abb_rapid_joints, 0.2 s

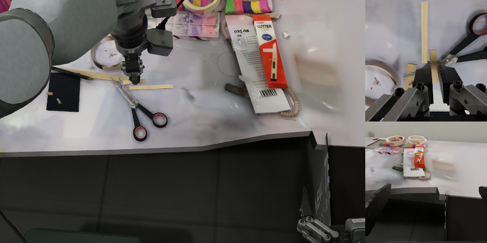R joints -102 77 35 126 11 -10 -5, 416 -218 146, 95 13 -28, 13 -99 1, 100. L joints -34 -86 121 -41 -72 23 56, 646 148 57, 0 1 -100, -98 -20 0, 7. Camera 105 7 972, 44 4 -90, 8 -100 0
T_ROB_R: MoveAbsJ [-102.3,77.3,35.4,126.4,11.5,-9.7,-4.5], vmax, fine, tool0;
T_ROB_R: g_MoveTo 100.4;
T_ROB_L: MoveAbsJ [-33.9,-85.7,121.3,-40.9,-72.4,23.2,56.1], vmax, fine, tool0;
T_ROB_L: g_MoveTo 7.3;

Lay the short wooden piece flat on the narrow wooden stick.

T_ROB_L: MoveAbsJ [-30.1,-88.4,120.6,-33.9,-70.7,21.1,59.1], vmax, fine, tool0;
T_ROB_L: g_MoveTo 0.0;
